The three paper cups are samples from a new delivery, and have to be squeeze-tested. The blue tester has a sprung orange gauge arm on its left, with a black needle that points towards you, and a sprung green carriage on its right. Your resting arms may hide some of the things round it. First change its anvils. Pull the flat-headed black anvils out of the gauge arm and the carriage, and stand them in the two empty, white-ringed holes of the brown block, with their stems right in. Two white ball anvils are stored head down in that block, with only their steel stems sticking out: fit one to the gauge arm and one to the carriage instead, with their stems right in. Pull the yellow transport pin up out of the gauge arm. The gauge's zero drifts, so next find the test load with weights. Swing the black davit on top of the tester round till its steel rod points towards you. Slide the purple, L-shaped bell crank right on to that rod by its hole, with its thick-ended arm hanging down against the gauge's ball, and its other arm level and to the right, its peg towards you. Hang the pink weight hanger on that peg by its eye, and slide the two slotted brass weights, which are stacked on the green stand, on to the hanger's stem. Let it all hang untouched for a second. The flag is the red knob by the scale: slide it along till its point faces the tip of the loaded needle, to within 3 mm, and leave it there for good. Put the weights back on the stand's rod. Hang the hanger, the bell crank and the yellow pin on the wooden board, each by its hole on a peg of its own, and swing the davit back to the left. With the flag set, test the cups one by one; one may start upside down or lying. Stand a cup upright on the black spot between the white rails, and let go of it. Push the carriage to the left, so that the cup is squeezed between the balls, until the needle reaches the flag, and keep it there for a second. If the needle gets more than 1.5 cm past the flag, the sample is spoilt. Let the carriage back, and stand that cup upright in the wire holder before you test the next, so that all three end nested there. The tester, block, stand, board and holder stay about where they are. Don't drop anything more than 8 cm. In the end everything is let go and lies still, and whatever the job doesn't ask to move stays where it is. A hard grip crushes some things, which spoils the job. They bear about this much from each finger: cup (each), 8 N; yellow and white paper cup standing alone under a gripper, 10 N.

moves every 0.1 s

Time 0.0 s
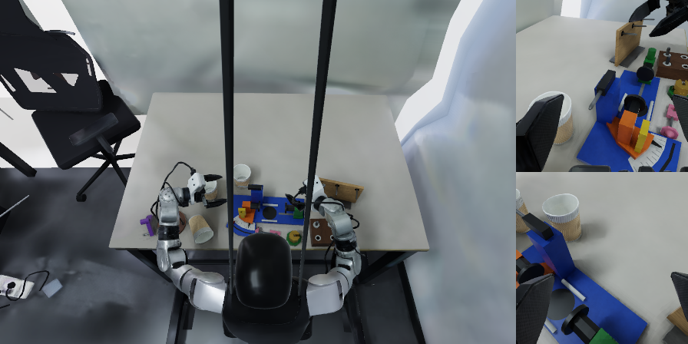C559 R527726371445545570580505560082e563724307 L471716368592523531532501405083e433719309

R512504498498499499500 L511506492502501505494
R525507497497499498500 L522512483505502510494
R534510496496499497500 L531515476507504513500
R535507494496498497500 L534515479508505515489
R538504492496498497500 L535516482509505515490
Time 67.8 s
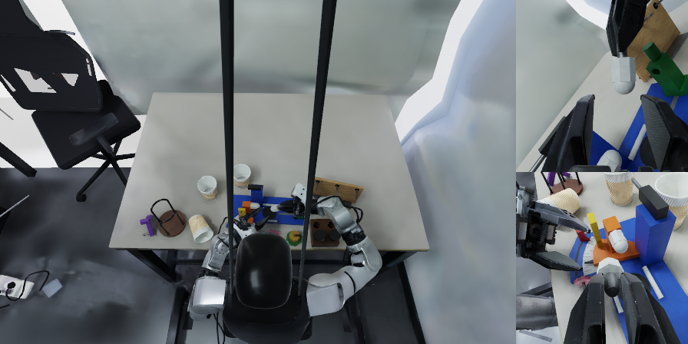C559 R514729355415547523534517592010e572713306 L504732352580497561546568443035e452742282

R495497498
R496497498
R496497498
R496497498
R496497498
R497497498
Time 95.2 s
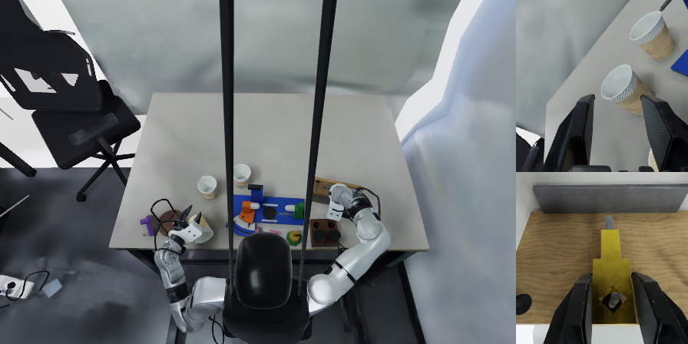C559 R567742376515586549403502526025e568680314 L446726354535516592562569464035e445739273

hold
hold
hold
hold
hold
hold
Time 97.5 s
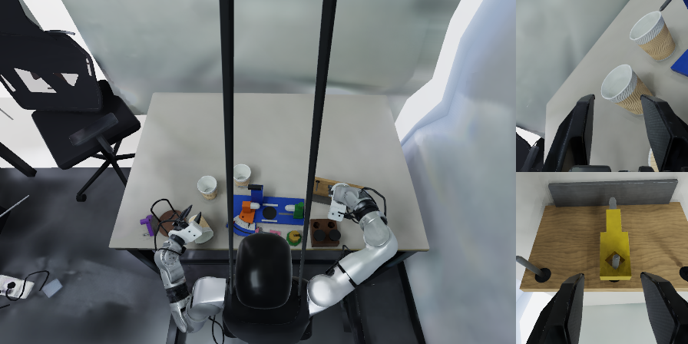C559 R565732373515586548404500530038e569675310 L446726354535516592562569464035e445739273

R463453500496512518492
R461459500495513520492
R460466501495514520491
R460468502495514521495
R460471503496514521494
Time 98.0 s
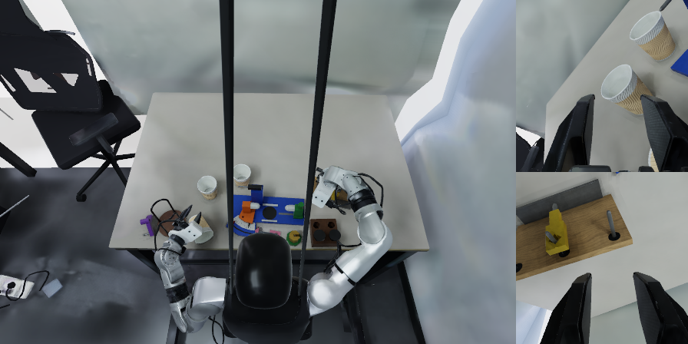C559 R551717373502592540415480549027e565670312 L446726354535516592562569464035e445739273

R461473503496515521500
R460475503496515521494
R460478503496515521500
R460481503496515521491
R461484503496515520493
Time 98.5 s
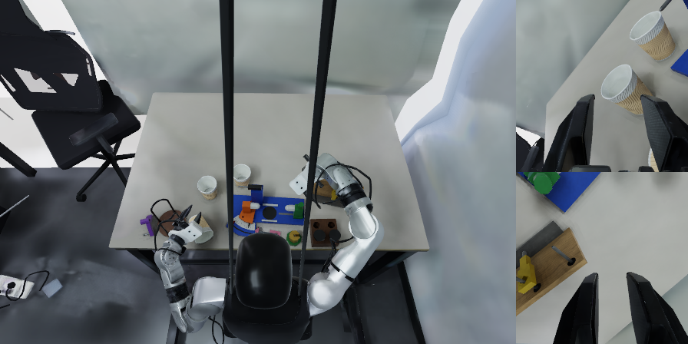C559 R535710375485592536436464568016e560669315 L446726354535516592562569464035e445739273

R461488503496515520492
R461490502496514520495
R460494502497514520500
R460497502497514520500
R460502502496515520495e492507509
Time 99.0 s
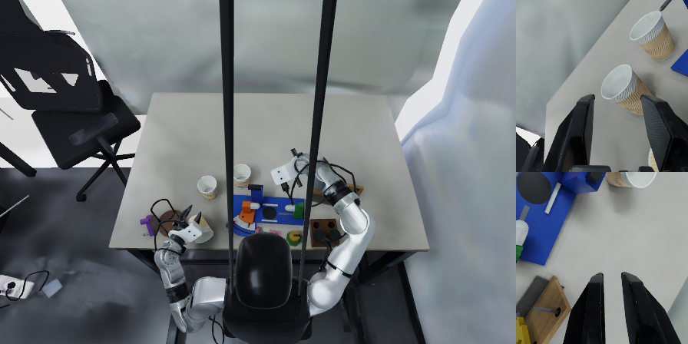C559 R519709377469588536464454581008e555669318 L446726354535516592562569464035e445739273

R461506502495515520495e491510511
R461508503496515520494
R461508503497514520500
R462513502496514520500
R462516502496514520500
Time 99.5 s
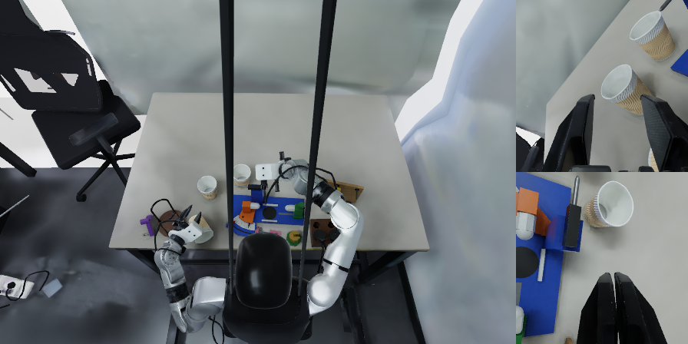C559 R503716379455580540497454589000e551674323 L446726354535516592562569464035e445739273

R474509501497509514500
R475510501498509513500
R475512503498510513500
R475514502498509513500
R480511503499507511500
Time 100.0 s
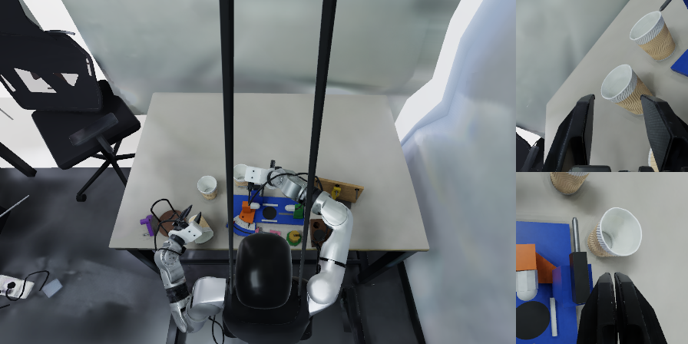C559 R493725380447573543517459590000e547681327 L446726354535516592562569464035e445739273

R484509503500506509500
R485508501499504507500
R488505501500504506500
R490503501500503506500
R491502501500502505500
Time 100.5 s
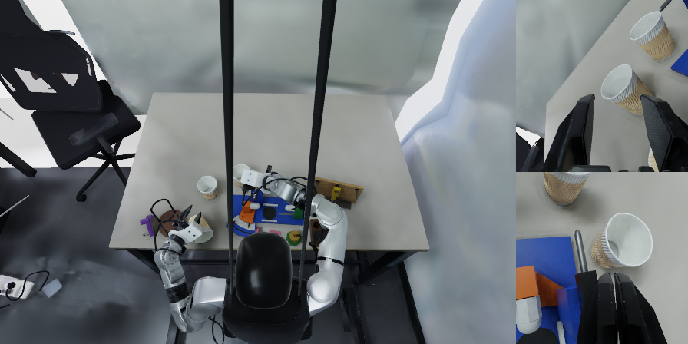C559 R489731380445570546526462589000e544687329 L446726354535516592562569464035e445739273

R491501501500501505500
R491500501500501505500
R492500501500502505500
R492500501501502504500
R493498500501501503500
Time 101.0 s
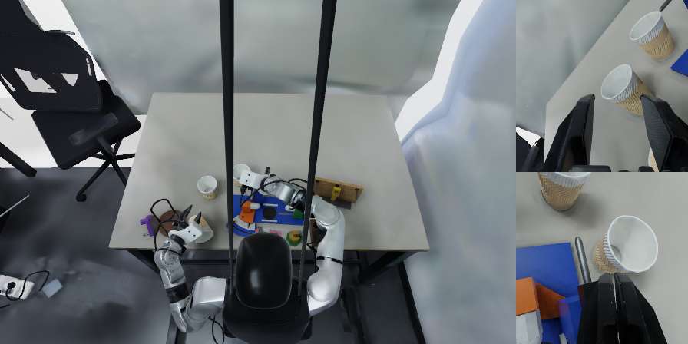C559 R487733381444568548530463588000e543689329 L446726354535516592562569464035e445739273

R495497499
R496496498
R496496498
R496496498
R496496498
R497497499
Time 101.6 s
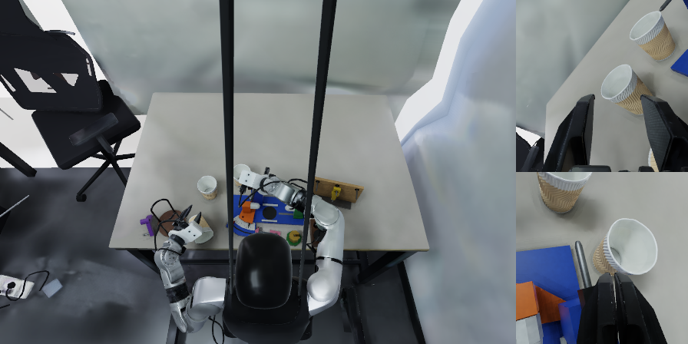C559 R487733381444567548531463588000e543689329 L446726354535516592562569464035e445739273

R498498499
R498498499
R499499499
hold
hold
hold
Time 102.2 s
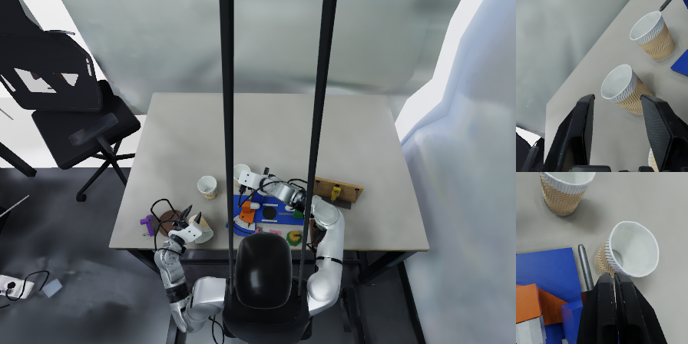C559 R486733381443567548530463588000e543690329 L446726354535516592562569464035e445739273

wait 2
R491507508
R481516514500500501500
R483515504
R494509491
R501505478
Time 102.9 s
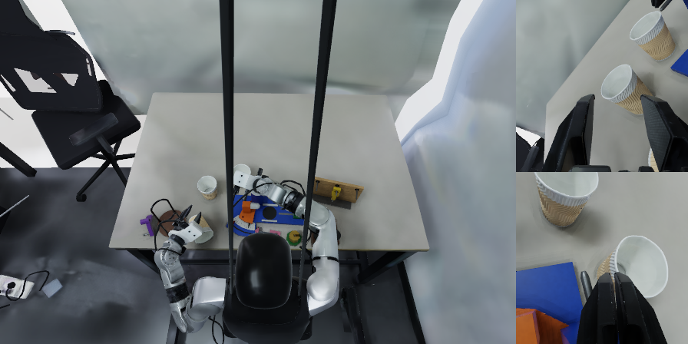C559 R480735382442565549532462587000e539692330 L446726354535516592562569464035e445739273

R500505471
R503506467
R507508466497499499500
R512509469497499499500
R513510473496499498500
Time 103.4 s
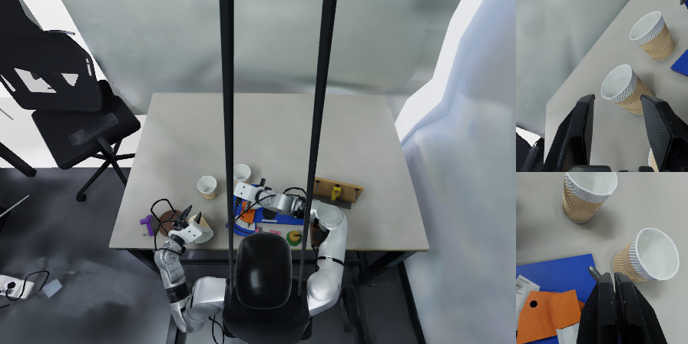C559 R483734371442563551533461586000e546691329 L446726354535516592562569464035e445739273

R511510480496499498500
R511510484496499498500
R512510488497499498500
R510503492
R506503494
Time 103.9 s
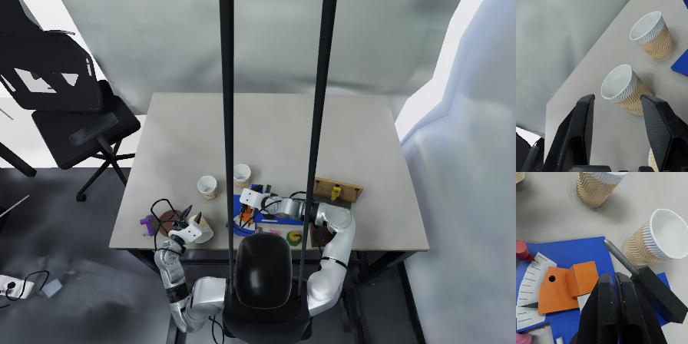C559 R487736366443566549532463587000e551691327 L446726354535516592562569464035e445739273

R506503495
R507503495
R508503495
R507503494e508506497
R504503496e505506498
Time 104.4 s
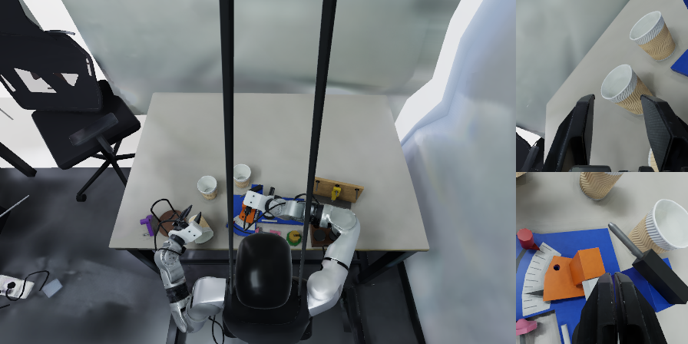C559 R490737364443566548532464588000e554691326 L446726354535516592562569464035e445739273

R502501498
hold
hold
hold
hold
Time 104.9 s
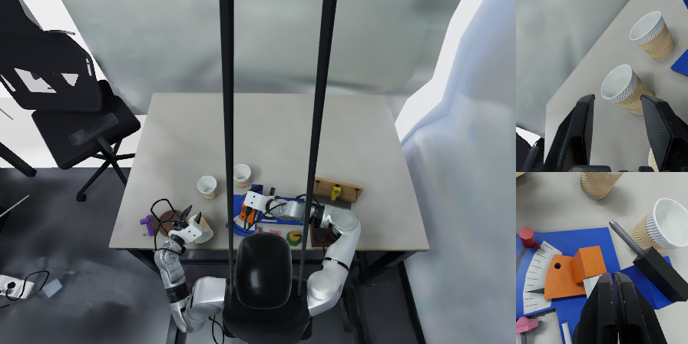C559 R490737364443566548532464588000e555692326 L446726354535516592562569464035e445738274

R495501500 L507495512500505505500
R490501500 L514490524500509511500
R491501500 L513492523499509510500
R500494498 L514497521498509511492
R507488494 L517498522498511512492
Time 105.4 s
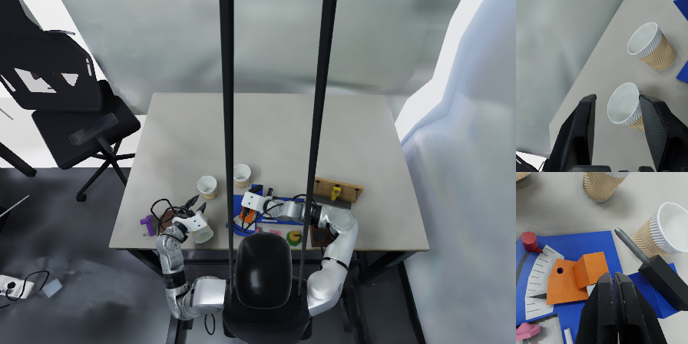C559 R489737364443566548531463588000e554692326 L452722362544521587548577458030e440736283

R511485490 L521497525499514516485
R510485488 L521500524498514516489
R521489493501502500500 L519503520498513515489
R531493498502504499500 L517504516499511513494
R535497500503506499500 L514504513499510511500
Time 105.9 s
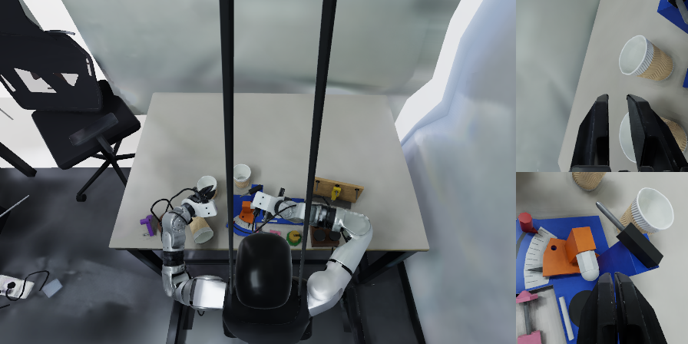C559 R500732361446566552535461585000e562688321 L461721371555532577521584451014e436731296

R535499499502505498500 L514503512500510512500
R536498501503505498500 L514502512500510512500
R536498502503505498500 L513503511500509511500
R536500501503505498500 L513504510500509511494
R537500501503505498500 L513505509500510512494
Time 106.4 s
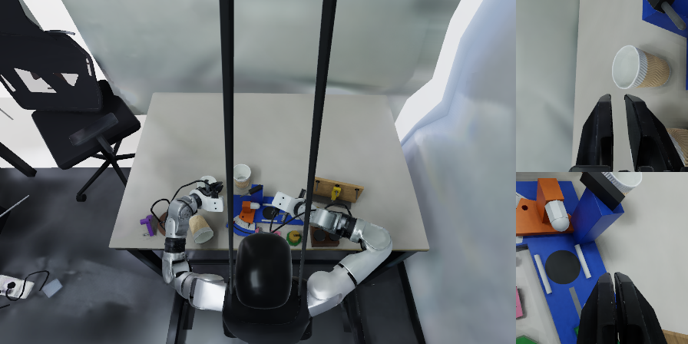C559 R517730362453565561542456579000e572686311 L468723375560541568499586449008e435726303

R536501501503505498500 L513504508500510512500
R536501501503505498500 L513505507500510512494
R537500501503505498500 L513506506500510512495
R537500502503505498500 L512505506501509511500
R536500502503505498500 L513506504501509511500
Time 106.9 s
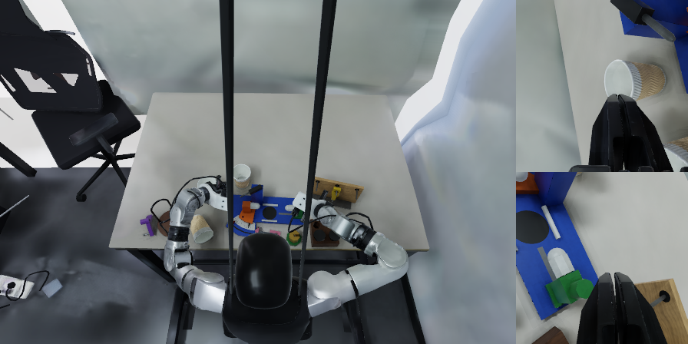C559 R534729363461562568547450573000e578684300 L474727377562552559476584451000e437722310

R537501502502505498500 L513507503501509511500
R537501502502506498500 L513506503501509510500
R525502502501504499500 L509503503501506507500
R520502502501503499500 L507503502501505506500
R519503501501503499500 L507502501501505505500
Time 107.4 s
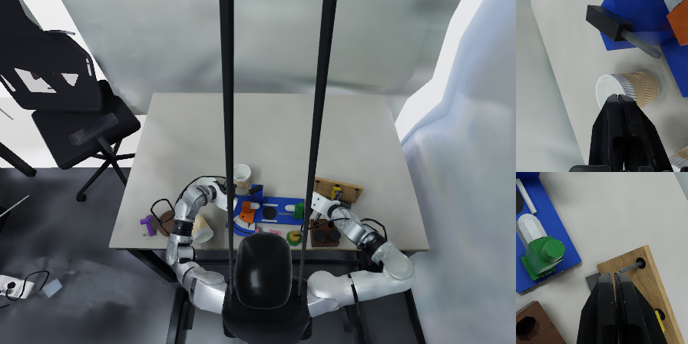C559 R545728363467560572550446568000e580683293 L479731376561560552460580454000e438721313

R522502501501504499500 L507501501501505505500
R518503501500503500500 L507500501502504504500
R515503501500503500500 L505499501502503503500
R513503500 L505497502502502502500
R513503500500503499500 L505496502502502502500
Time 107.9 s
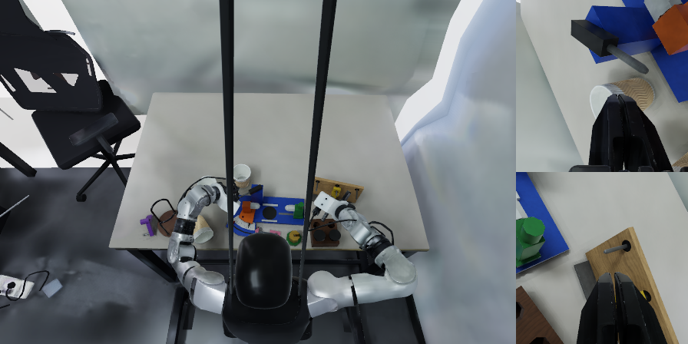C559 R551727364469559575552445565000e580682290 L481734375560564548453577456000e439720314

R512504500 L505496502502502502500
R512504500 L504496502502502502500
R512504500499502500500 L504495503503502501500
R509503499 L503494503503502501500
R506504499 L502493504
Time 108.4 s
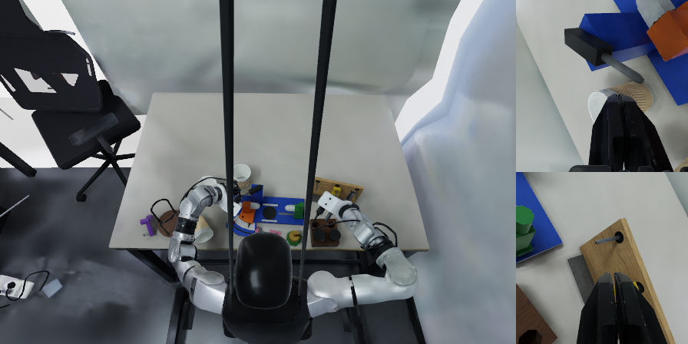C559 R554727364471559576553444564000e580682289 L482735375559566547450576458000e439720315

R504504499 L501492504
R504504499 L501492504
R504504499 L501492504
R503504499 L500494503
R503504499 L500496502
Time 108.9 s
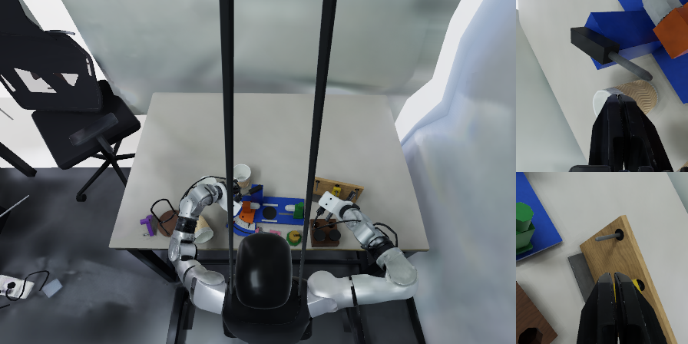C559 R555728364471559575553444564000e580682289 L482734375560565547449576459000e440720315

R502502499 L500497501
hold
hold
hold
L509509506
L518519513500499499500
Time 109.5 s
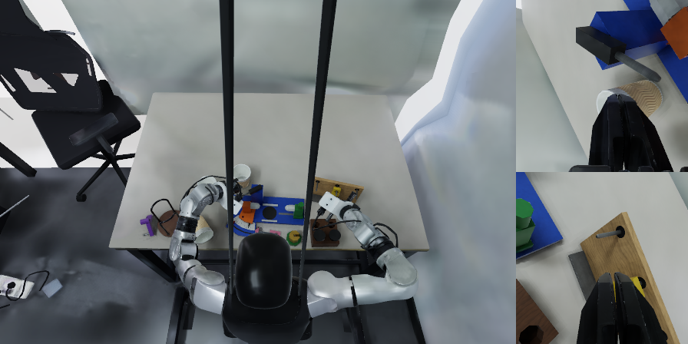C559 R555728364471560575553445564000e580682289 L484734377561563548451577460000e440720315

L519519502
L514513487
L513504478
L516500478
L512499485
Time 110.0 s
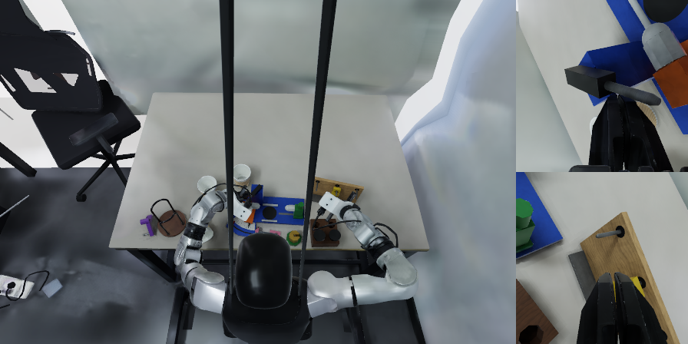C559 R555728364472560575553445564000e580682289 L490738372559564549451577459000e443726313

L511499488
L512500489
L513500489
L511501490
L508502492
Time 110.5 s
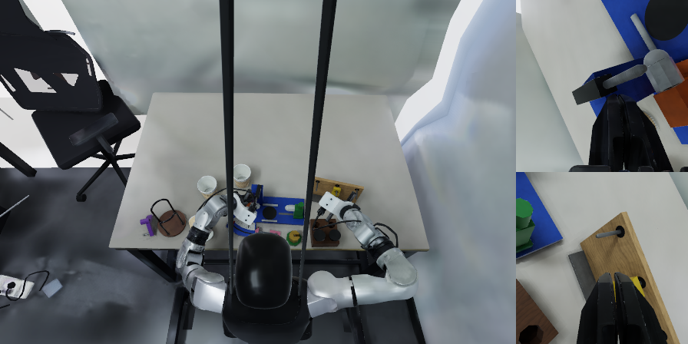C559 R555728364472560575553445564000e580682289 L494737368559563550452577459000e444728311

L509502493
L510503494
L511503493
L511503493
L511503493
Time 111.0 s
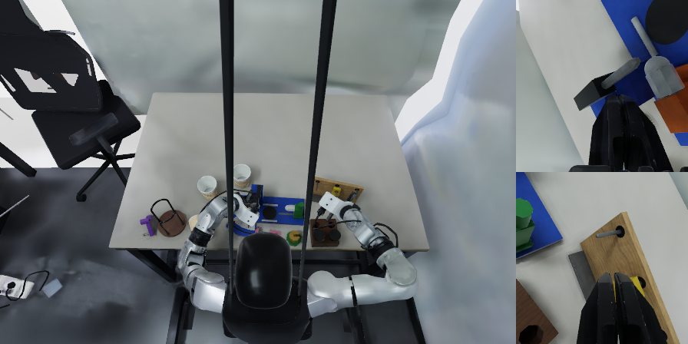C559 R555728364472560575553445564000e580682289 L495737368557564551451577458000e445729311

L509503494500503500500
L509503494500504499500
L509503494499504499500
L509503494499504499500
L509503494499504499500
L509502494500504499500
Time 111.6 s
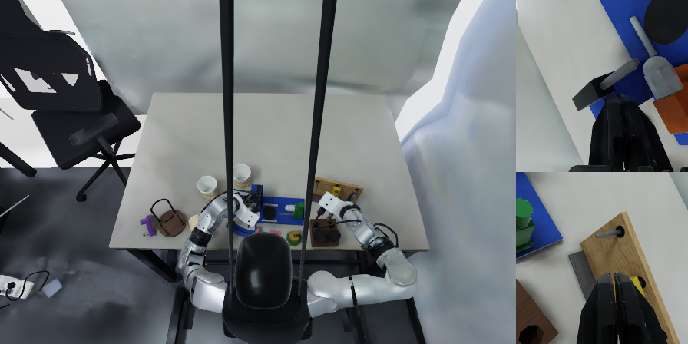C559 R555728364472560575553445564000e580682289 L495738368557565551451576458000e444729311

L509502494500504499500
L509502494500504499500
L505502494500504498500
L500502494500504498500
L498497489499504498500
L494492487499503498500
L489488487
L488488487
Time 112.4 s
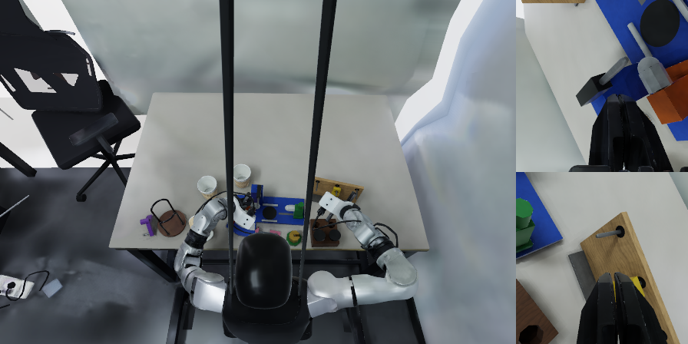C559 R555728364472560575553445564000e580682289 L492734364560563549451577461000e442728308

L483485482499495494514
L477482478498489489506
L482484482499490490500e482499476
L481484484499489489500e483498474
L477488483498487487500
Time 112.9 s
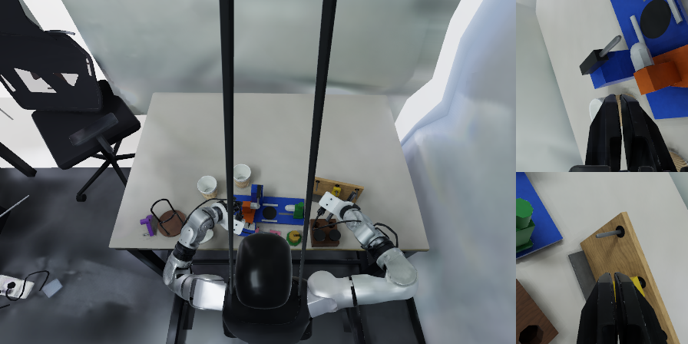C559 R555728364472560575553445564000e580682289 L483728357560557556467582453003e435729299

L473490481498484482505
L470488483500482483505
L470490484500482483506
L470491485500483484505
L469494486499483484507
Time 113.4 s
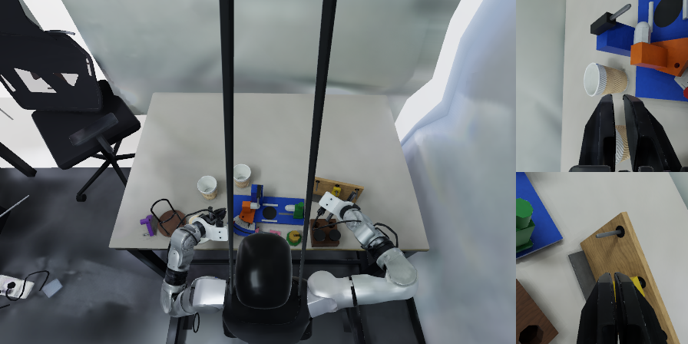C559 R555728364472560575553445564000e580682289 L469725351556543570503584446009e435733283

L469496486499483484505
L469498486499483484505
L469500486498483484500
L469502487498483484500
L470504488498484484500
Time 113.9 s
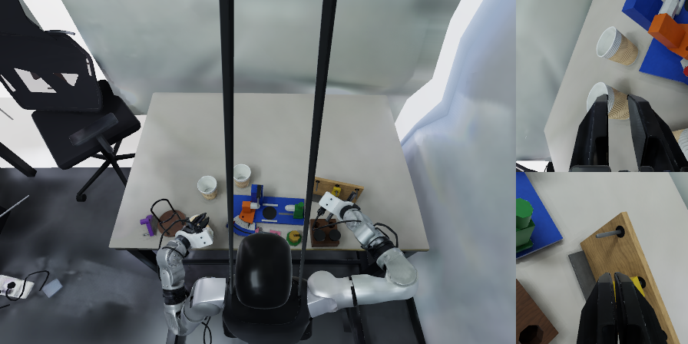C559 R555728364472560575553445564000e580682289 L455724346545532584537578450014e441736271

L470507488498484484505
L469509489497483483505
L468511489497483483505
L468512490496483483500
L468515491496483483500
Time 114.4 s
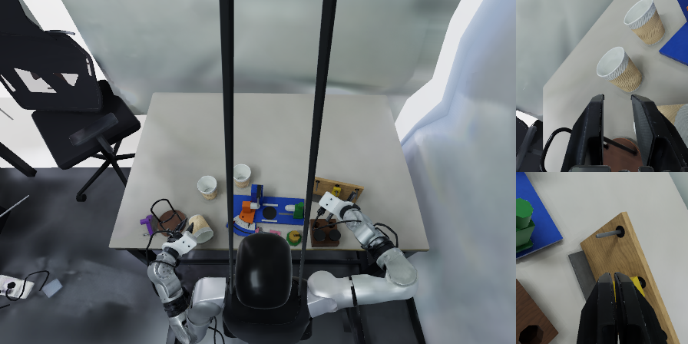C559 R555728364472560575553445564000e580682289 L440726343529524593567564463020e448737265

L469516492496483483500
L469518492496483483505
L469519492496484483505
L468521493496483483505
L468522493496483483500
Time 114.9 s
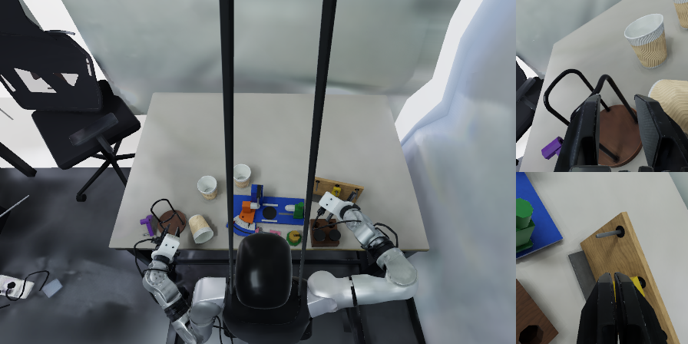C559 R555728364472560575553445564000e580682289 L426732342509522597588544482026e451739265

L469523495497483483500
L469524495497483483500
L469527496496483482500
L469528496496484482500
L470530497496484483500
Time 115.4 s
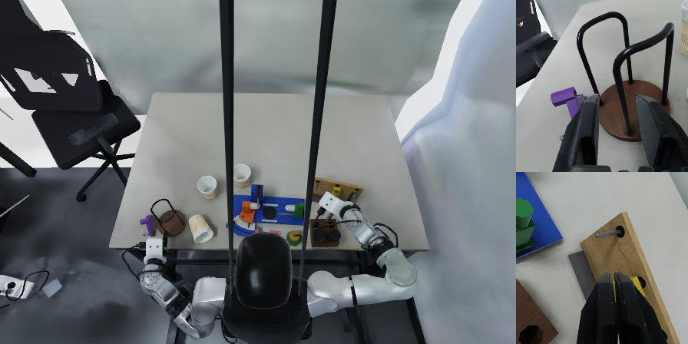C559 R555728364472560575553445564000e580682289 L412742341490525596598519506026e452740269

L473528498496486486500
L480523498496489489500
L485520499496492492500
L488518499497494494500
L490516500497495496500
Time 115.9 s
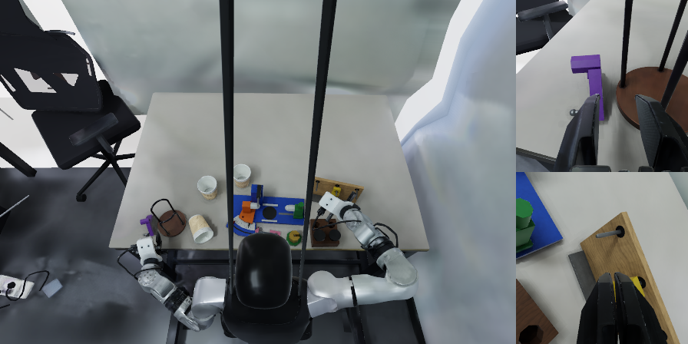C559 R555728364472560575553445564000e580682289 L403750342479529593598503521026e451741274

L492514499497496497500
L494511499497498498500
L495510499497498498500
L495509499497498499500
L495509499497498499500
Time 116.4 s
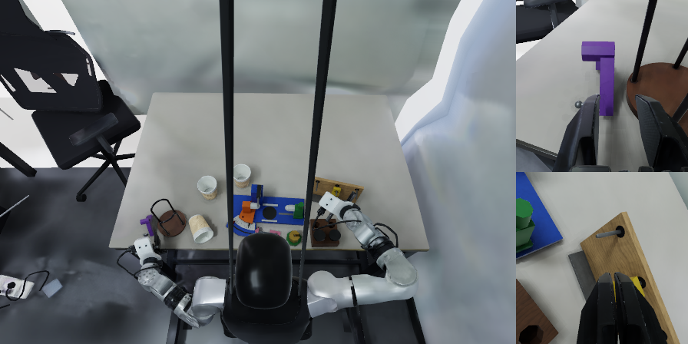C559 R555728364472560575553445564000e580682289 L401754343476531592596498526026e451741276

L495509499497498499500
L497506499
L499504498
L501502498498501502500
L501501498498502502500
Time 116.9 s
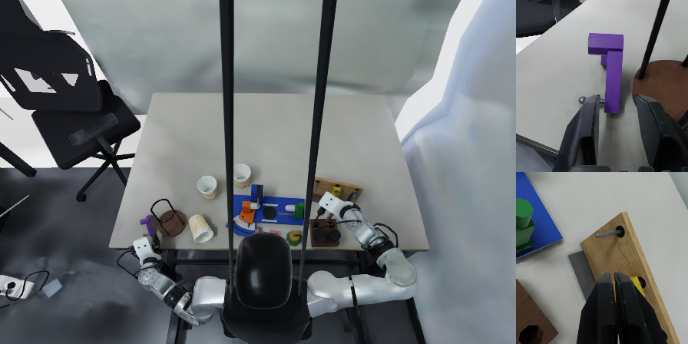C559 R555728364472560575553445564000e580682289 L400755343474532591596496529026e451742277

L501501498498502502500
L501502498497502501500
L502502499
L501501499
hold
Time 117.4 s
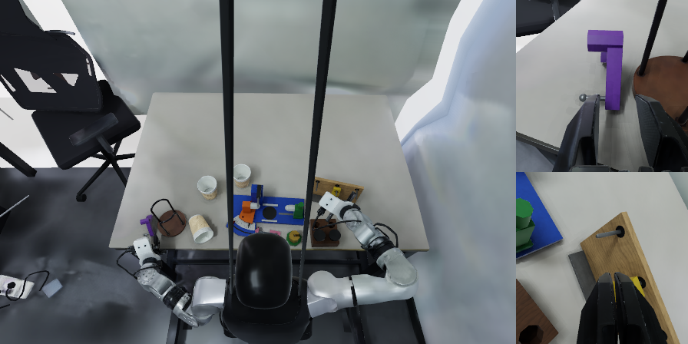C559 R555728364472560575553445564000e580682289 L400756343475533591596497527026e450741277

hold
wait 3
L497502508
L494504514500501501500
L492506517
L495506511
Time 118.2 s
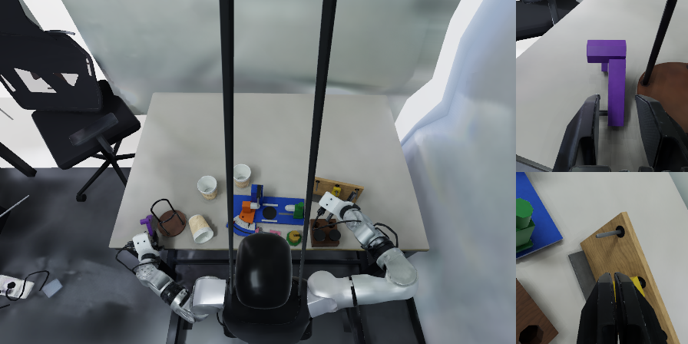C559 R555728364472560575553445564000e580682289 L398756347476533591597499526026e448741279

L497506510
L497505509
L497504510
L498504509
L499503507
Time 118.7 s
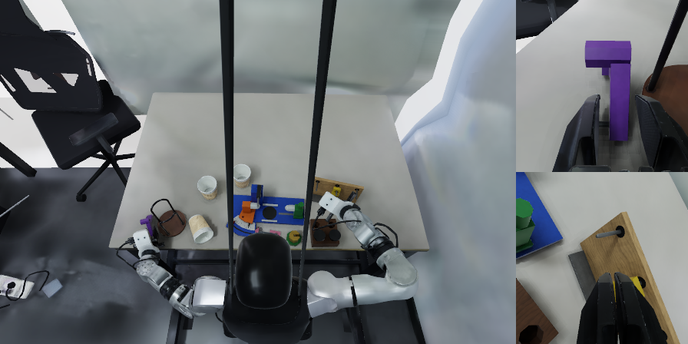C559 R555728364472560575553445564000e580682289 L397758350476534591597499526026e446740282

L498502507
L498502507
L499501505
L500500502
L501499501500500500479
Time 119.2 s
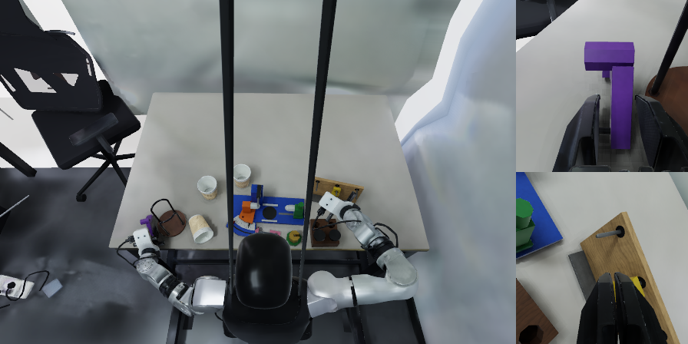C559 R555728364472560575553445564000e580682289 L396759352476534591597499526022e446740284

L501499501500500500479
L501499501500500500489
L500500501501500500493
L500500501501500500493
L500500501501500500493
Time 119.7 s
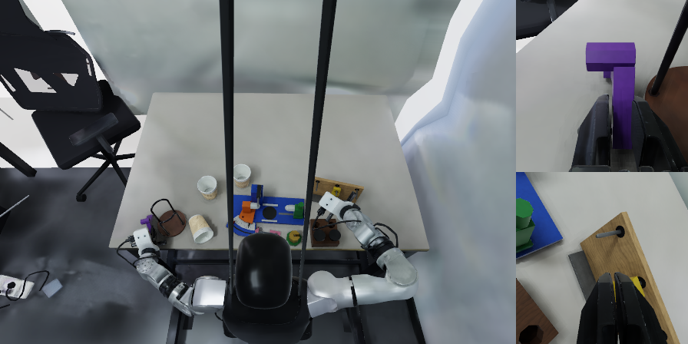C559 R555728364472560575553445564000e580682289 L396759352476534591597499526013e446740284

hold
hold
hold
hold
R487497509501498498514 L500493498
R475494517502495497508 L499486496
